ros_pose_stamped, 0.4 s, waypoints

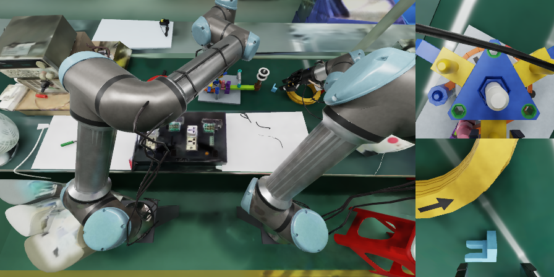R 680 -410 68, 30 54 -79, -88 48 0, 50. L 703 -55 138, 0 1 -100, 92 39 0, 31. Camera 76 1 753, 38 0 -93, 1 -100 0
right_pose: {position: {x: 0.6801, y: -0.4102, z: 0.0677}, orientation: {x: -0.484, y: 0.812, z: 0.165, w: 0.280}}
right_gripper: {position: 0.0501}
left_pose: {position: {x: 0.7032, y: -0.0552, z: 0.1379}, orientation: {x: -0.552, y: -0.834, z: -0.003, w: 0.004}}
left_gripper: {position: 0.0312}

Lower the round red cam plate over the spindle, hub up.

right_pose: {position: {x: 0.6801, y: -0.4102, z: 0.0677}, orientation: {x: -0.485, y: 0.812, z: 0.166, w: 0.280}}
right_gripper: {position: 0.0505}
left_pose: {position: {x: 0.7032, y: -0.0552, z: 0.1886}, orientation: {x: -0.552, y: -0.834, z: -0.003, w: 0.003}}
left_gripper: {position: 0.0319}
